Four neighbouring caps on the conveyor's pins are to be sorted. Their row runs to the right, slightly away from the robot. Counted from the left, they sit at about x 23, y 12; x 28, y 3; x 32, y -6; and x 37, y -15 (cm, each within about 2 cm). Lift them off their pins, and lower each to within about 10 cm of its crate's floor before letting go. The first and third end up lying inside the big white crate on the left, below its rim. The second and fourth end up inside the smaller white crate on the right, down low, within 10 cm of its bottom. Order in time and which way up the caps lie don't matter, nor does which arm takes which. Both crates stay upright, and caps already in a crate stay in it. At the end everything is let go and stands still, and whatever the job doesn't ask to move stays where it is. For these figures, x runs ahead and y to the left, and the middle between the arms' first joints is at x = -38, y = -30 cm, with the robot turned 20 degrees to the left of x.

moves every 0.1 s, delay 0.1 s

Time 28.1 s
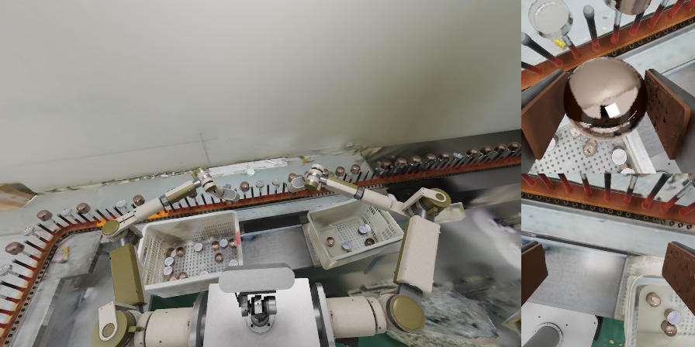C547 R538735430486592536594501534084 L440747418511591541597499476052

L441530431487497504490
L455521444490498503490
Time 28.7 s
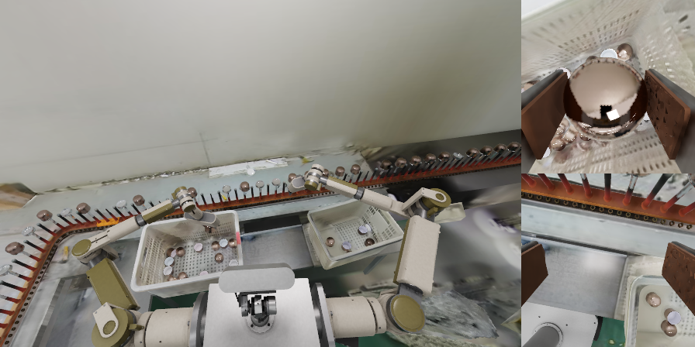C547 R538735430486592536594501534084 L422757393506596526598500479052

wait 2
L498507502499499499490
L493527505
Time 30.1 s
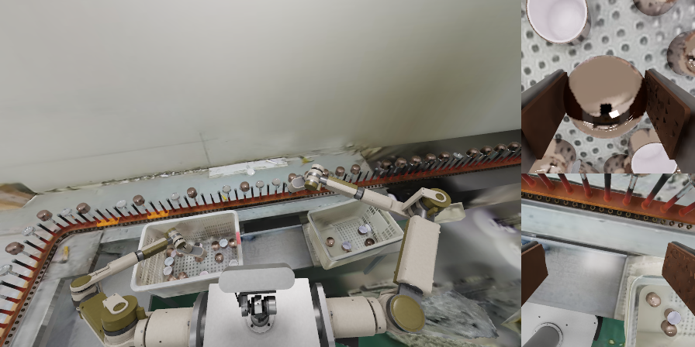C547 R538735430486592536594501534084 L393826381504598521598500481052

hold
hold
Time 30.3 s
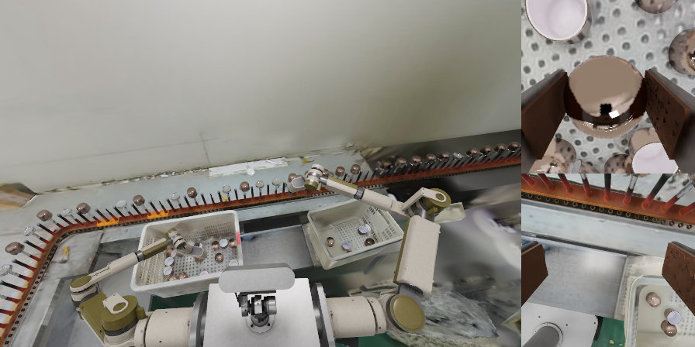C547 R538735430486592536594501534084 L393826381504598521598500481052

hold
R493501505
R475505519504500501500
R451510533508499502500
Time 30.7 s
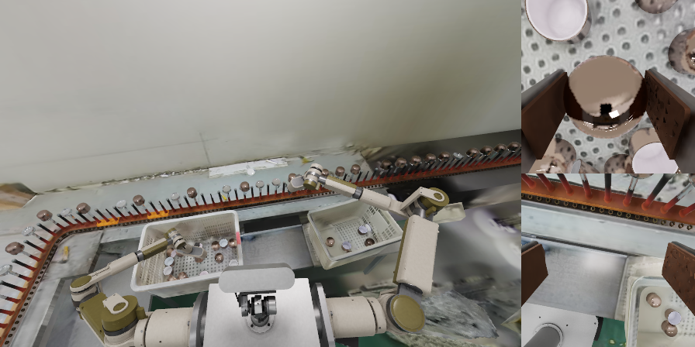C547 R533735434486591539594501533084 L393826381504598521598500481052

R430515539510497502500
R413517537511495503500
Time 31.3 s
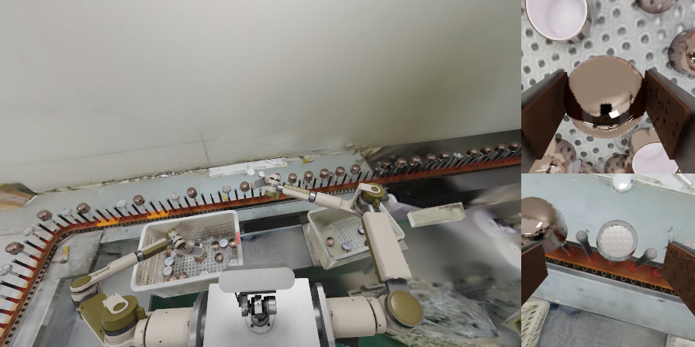C547 R478744451474577559591499542084 L393826381504598521598500481052

R454507496504496502500
R483503497
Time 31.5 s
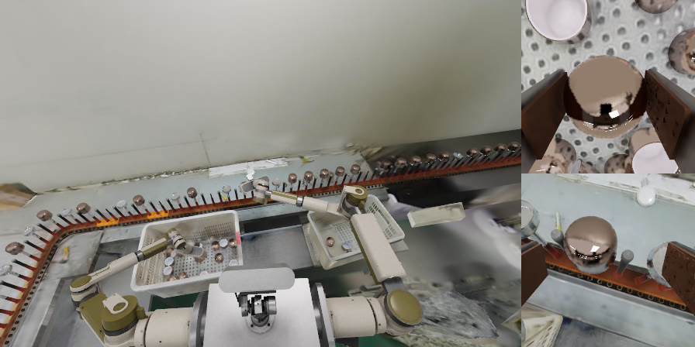C547 R467746450470574560589499545084 L393826381504598521598500481052

R497501499
hold
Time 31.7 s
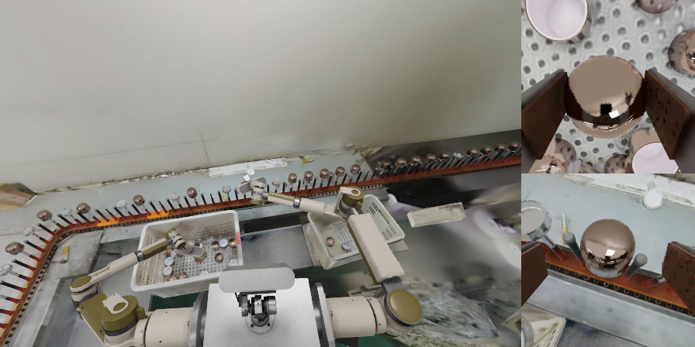C547 R467746450470574560589499545084 L393826381504598521598500481052

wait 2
R498505503 L500507500
R496509507 L500512500
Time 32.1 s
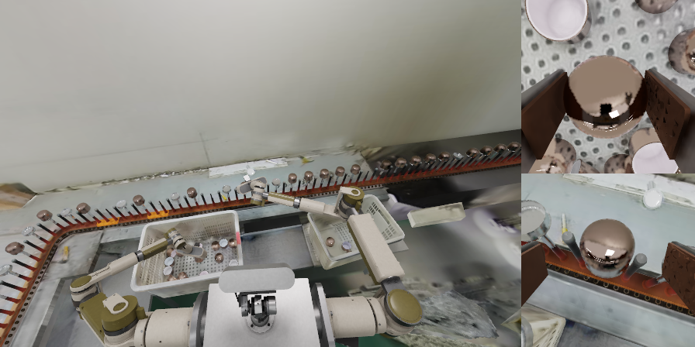C547 R467747451470574560589499545084 L393827381504598521598500481052

R495510507 L500514499500501499490
R496508505 L500512499
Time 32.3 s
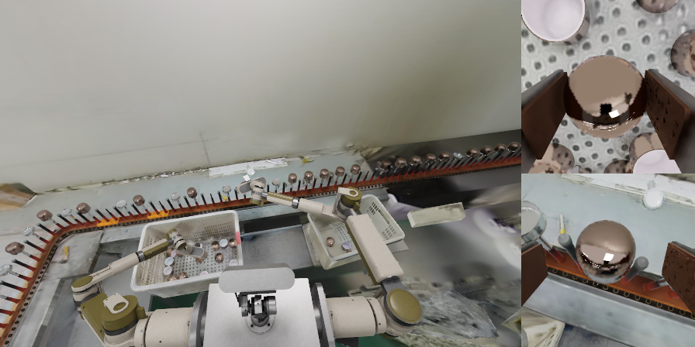C547 R466749452470574560589499545084 L393830381505598521598499480052

R496509506 L499512499
R496510507499500500500 L500513500
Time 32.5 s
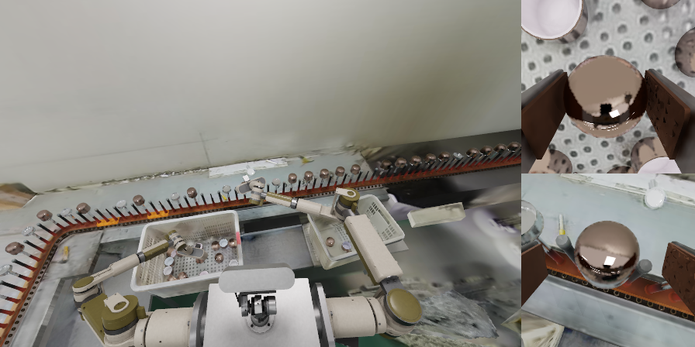C547 R465751454470574560589499545084 L393832381505598521598499480052

R497509506 L500512500
R497507505 L501510500
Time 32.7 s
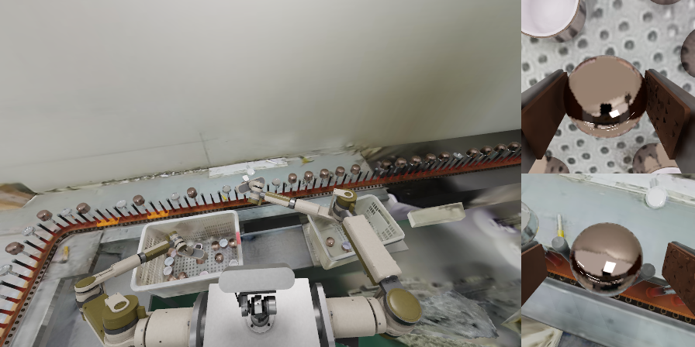C547 R464752455471575560589499545084 L393835381505598521598499480052

R497507505 L501509500
R498504503500500500460 L500505499500500500521
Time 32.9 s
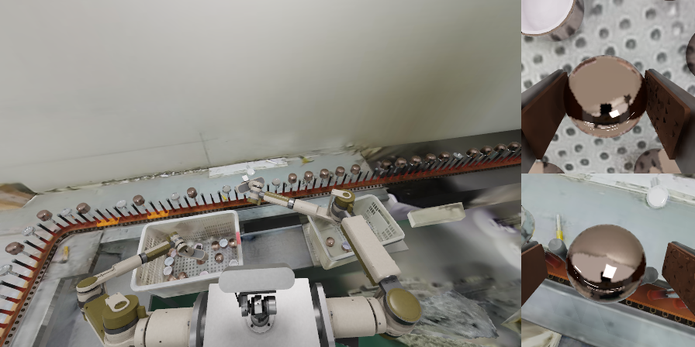C547 R464754456471575560589499545084 L393837381505598521598499480052

R499501500500500500460 L500501499500500500521
R500501500500500500480 L500500500500500500507
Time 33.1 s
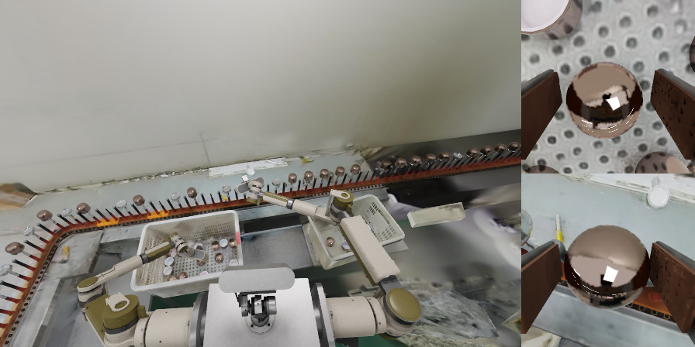C547 R463754456471575560589499545052 L393837381505598521598499480073

R500501500500500500490
R500500500500500500491
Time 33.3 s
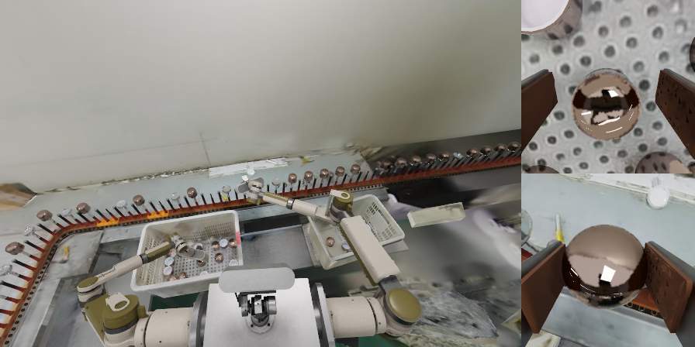C547 R463754457470574560589499545052 L393837381505598521598499480073

R500500500500500500491
R500493500 L500487500
R500486500 L500474500
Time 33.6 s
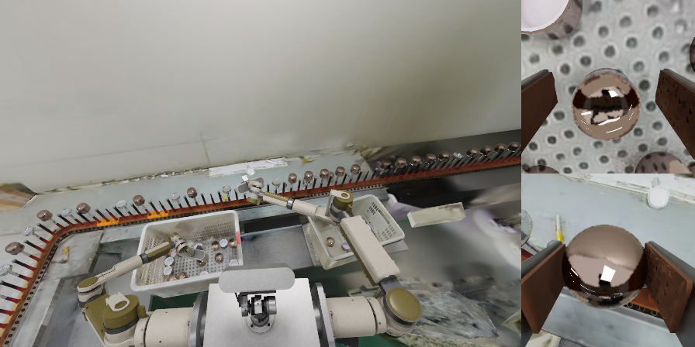C547 R463754456470575559589500545052 L393836380505598521598499480073

R500478500 L499459501
R501472500 L499448501
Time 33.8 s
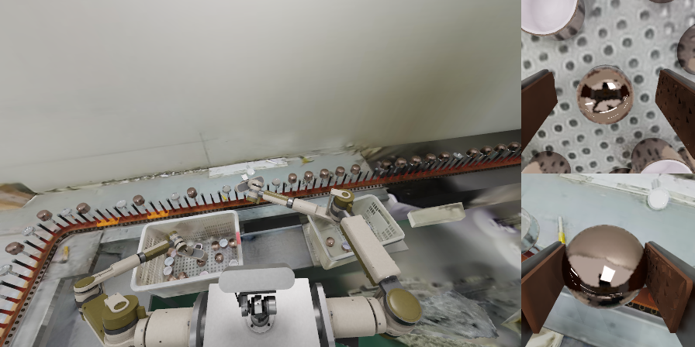C547 R463749456470575559589500545052 L393828380505598520598499480073

R513470498499501500490 L499445502
R523470495 L499445502
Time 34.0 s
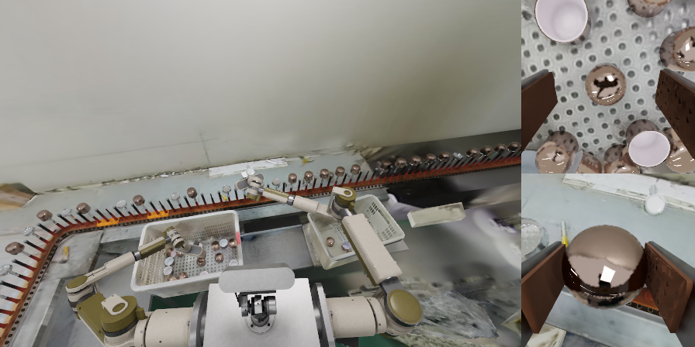C547 R465743455471575559589500545052 L393816380505598520598499480073

R534469494499502500490 L499445502
R541469492499503500490 L499445502
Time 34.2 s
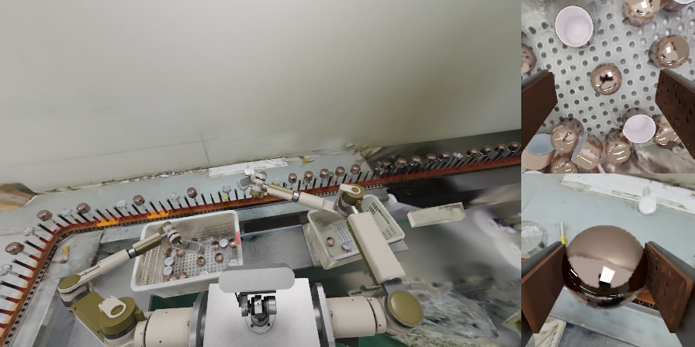C547 R472737453471576558590501544052 L393804380505598520598499480073

R543469492499503500490 L499445503
R543470491499503500490 L499445502
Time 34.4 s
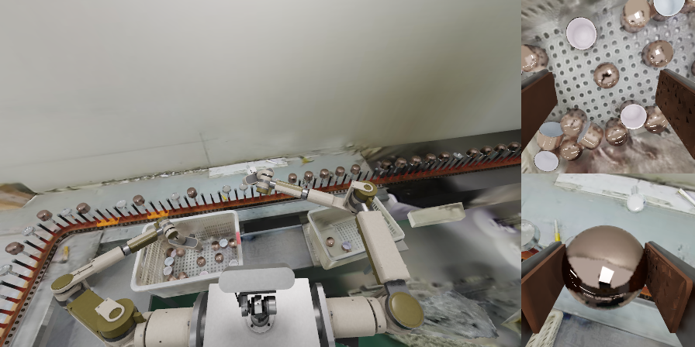C547 R481731452473577558591501542052 L393792380505598520598499480073

R543469491498503500490 L499444502
R543469491498503499490 L499444502
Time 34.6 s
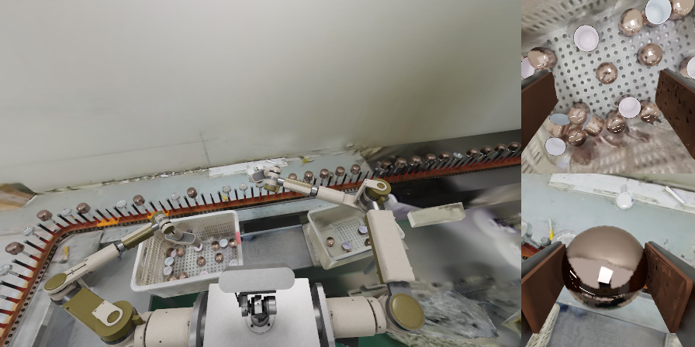C547 R490725449474578557592502540052 L393780380505598520598499481073

R540471492498504499490 L500448503
R537473493498504500490 L500452503
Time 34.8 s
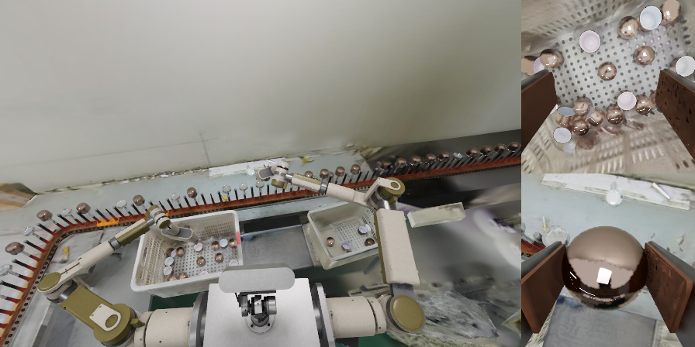C547 R499719448476579556593502537052 L393769380505598520598499481073

R521484497 L500473502
R506495500 L500493502
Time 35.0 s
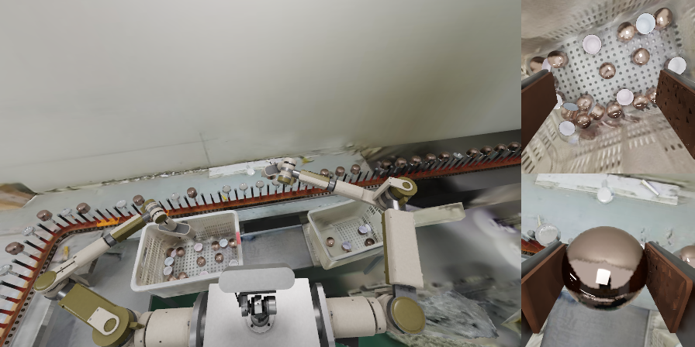C547 R504714447478580556594502535052 L393761381505598521598499481073

hold
hold
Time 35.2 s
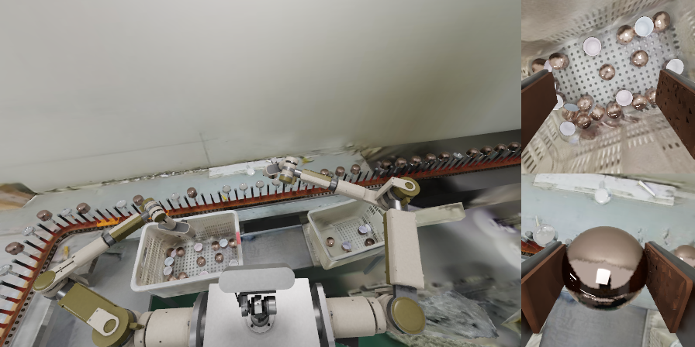C547 R504714447477580556594502535052 L393761381505598521598499481073

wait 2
R506502501
R522509503498502500490
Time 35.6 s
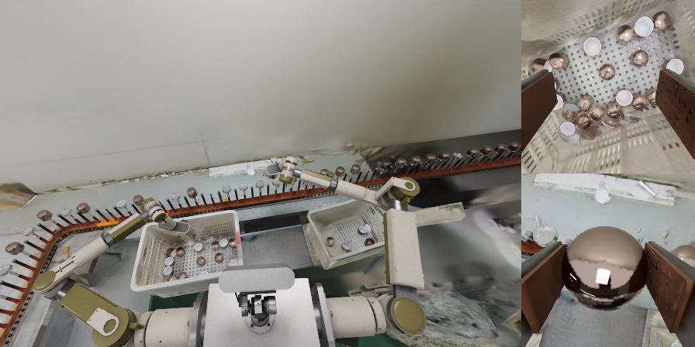C547 R505715447477580556594502535052 L393761381505598521598499480073

R545519504497504500490
R565527503496506500490
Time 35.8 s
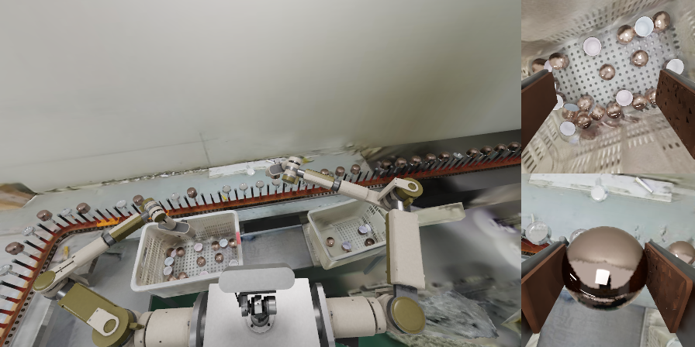C547 R513718448479581555594503533052 L393761381505598521598499480073

R582536499494508500490
R594542492493509500490
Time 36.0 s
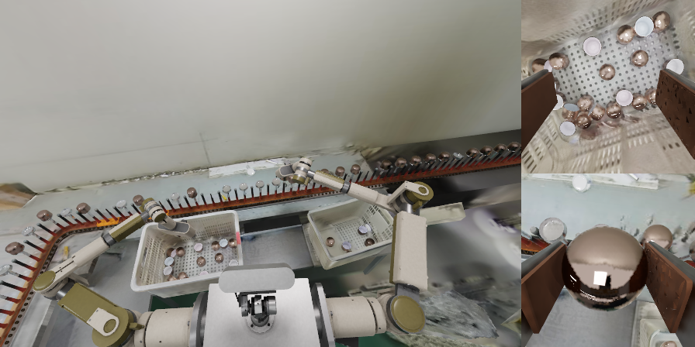C547 R530726449482583553596504528052 L393761381505598521598499480073

R602547483493509500490
R606550472493510499490
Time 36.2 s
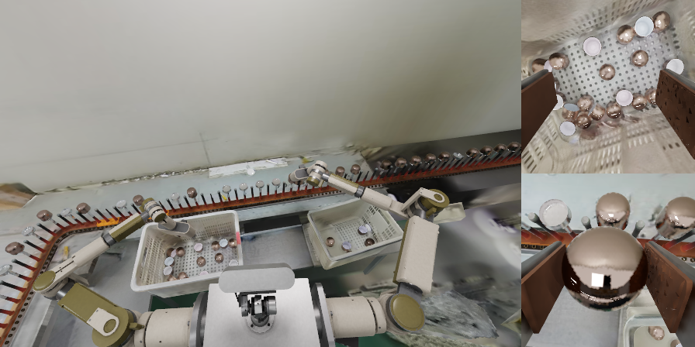C547 R552736446485586549598504521052 L393761381505598521598499480073

R605550462492511499490
R600547454492510499490
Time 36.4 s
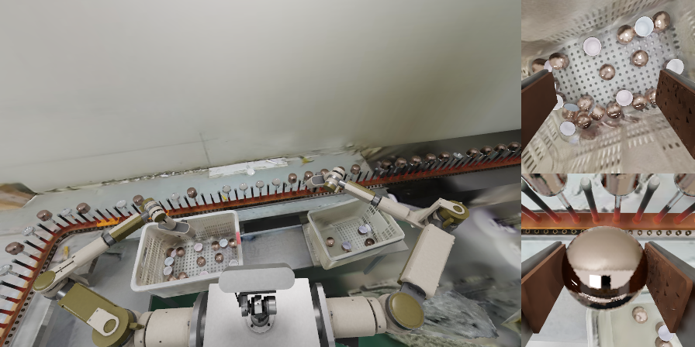C547 R575747439490589545599504514052 L393761381505598521598499480073

R592543447492510498490
R582537444493509498490
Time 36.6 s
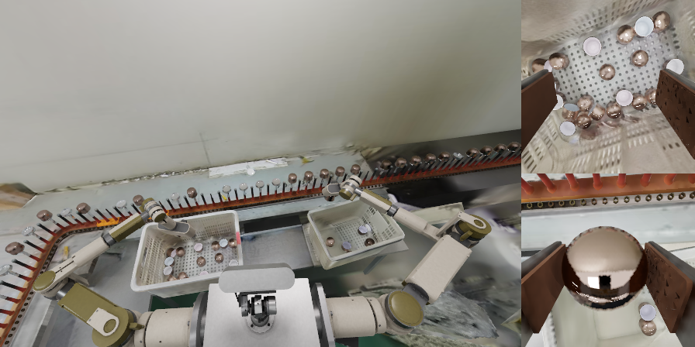C547 R595756428494591540600503506052 L393761381505598521598499480073

R568530447494508498490
R554523453494507498490
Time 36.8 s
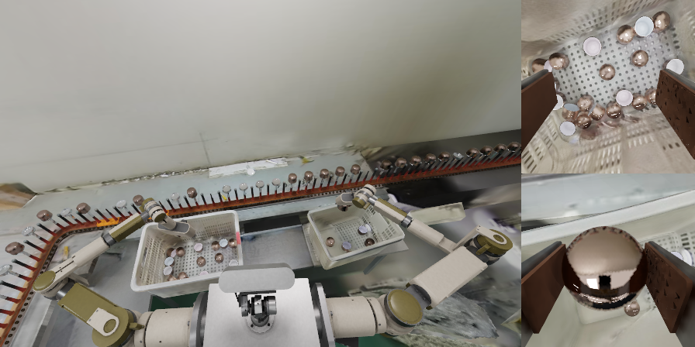C547 R610762417498593536600502500052 L393761381505598521598499480073

R539516463496505499490
R522509478498503499490
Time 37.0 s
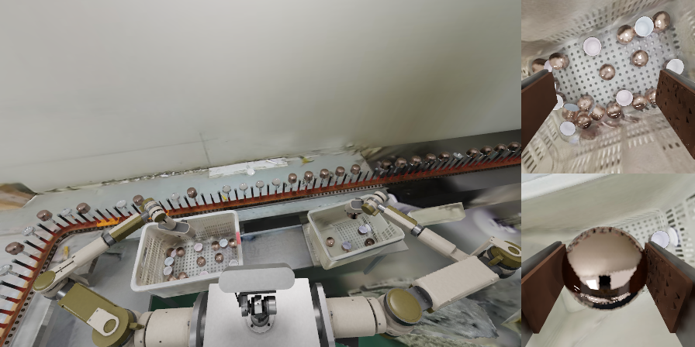C547 R619766409500594533600501497052 L393761381505598521598499480073

R509503492
R502501499
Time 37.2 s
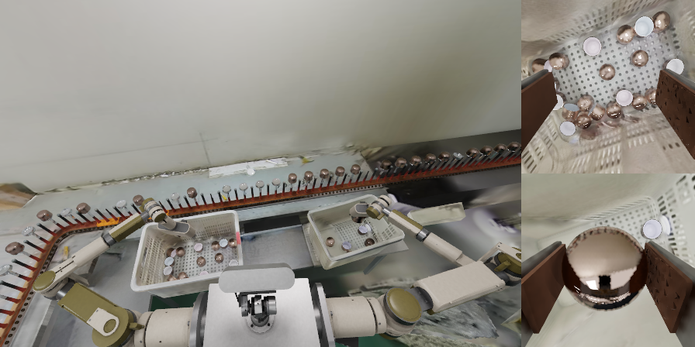C547 R621767407501595533600500496052 L393761381505598521598499480073

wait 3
R501506504
R504525512500501501490
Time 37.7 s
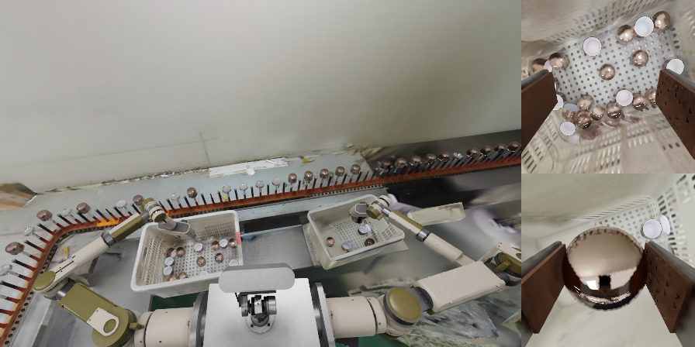C547 R621768408501595533600500496052 L393761381505598521598499480073

R508550520499502501490
R511572522498503500490
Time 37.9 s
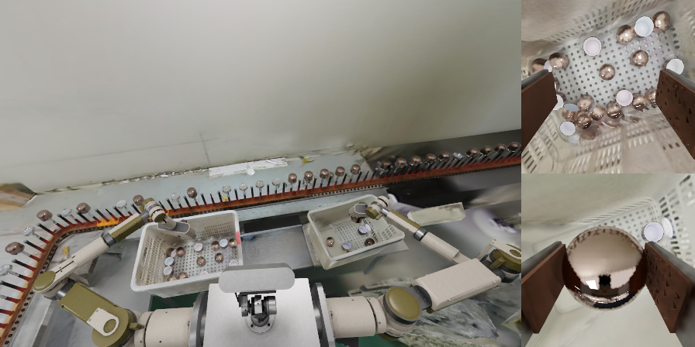C547 R623777413501594533600501494052 L393761381505598521598499480073

R511586517497502500490
R510593508497501500490
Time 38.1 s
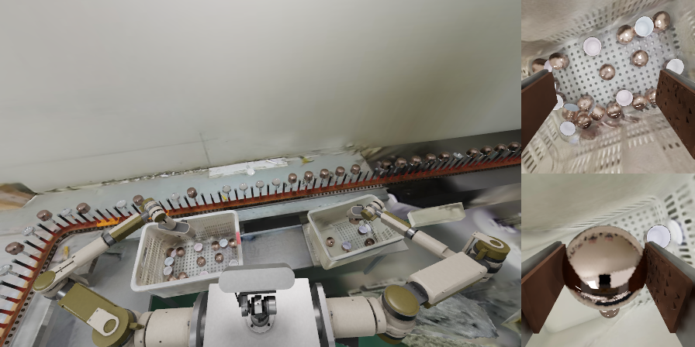C547 R626795418502595532600501492052 L393761381505598521598499480073

R508588499497501499490
R506572492497500499490
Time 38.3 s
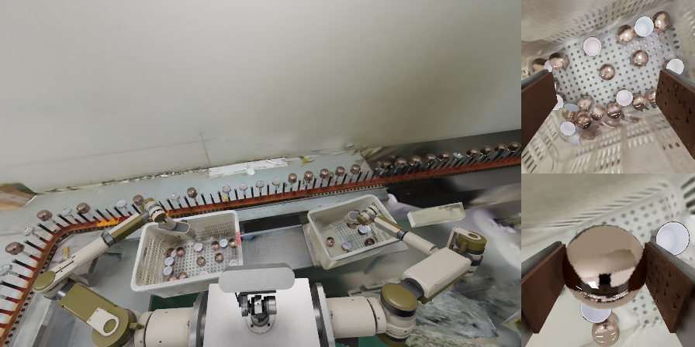C547 R628814419503595530600500492052 L393761381505598521598499480073

R503546492
R501518495
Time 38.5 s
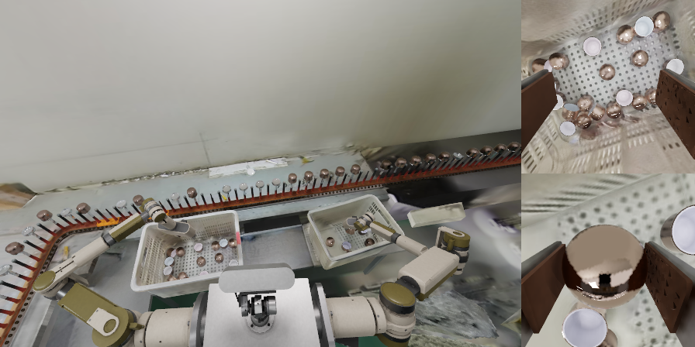C547 R629825417503596529600500492052 L393761381505598521598499480073

R499503498
hold
